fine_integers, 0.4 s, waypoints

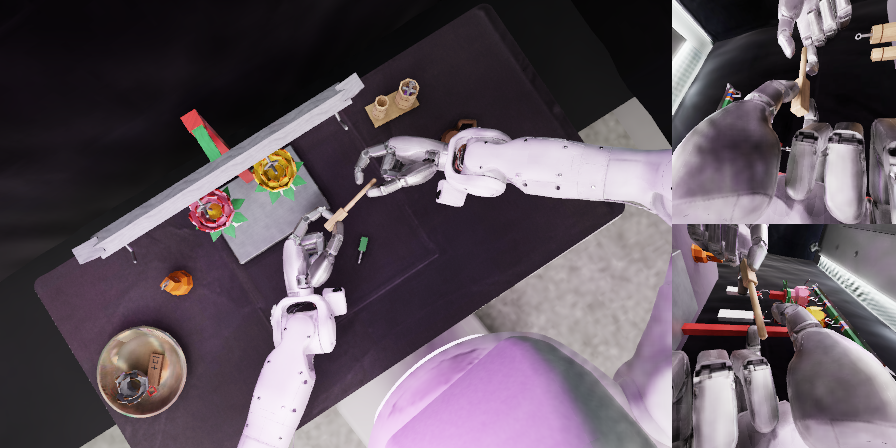R 456 -102 197, -7 100 -3, -82 -3 58, 26, tips -51 -76 195, -46 -109 195, -27 -77 97, -7 -80 91, 11 -88 81. L 440 -21 181, 16 -97 16, 87 6 -50, 12, tips -44 85 189, -44 104 190, -27 77 97, -6 80 92, 12 87 83. Camera 379 24 1045, 6 -5 -100, -58 -81 0
45637,-10162,19715,-9340,16654,16646,2562,-5052,-7587,19535,-4645,-10924,19506,-2704,-7725,9662,-665,-7986,9081,1106,-8780,8087,44048,-2115,18086,6866,14572,-15659,1161,-4429,8463,18947,-4446,10422,19004,-2724,7706,9706,-641,8028,9232,1204,8738,8320

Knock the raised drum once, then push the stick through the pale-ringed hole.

46522,-11527,21017,-9249,16723,16660,3193,-5010,-7660,19508,-4617,-10850,19480,-2711,-7734,9650,-663,-7982,9086,1104,-8783,8084,44091,-2099,18095,6845,14649,-15681,0,-4427,8463,18947,-4445,10419,19003,-2723,7707,9706,-645,8034,9224,1204,8738,8320
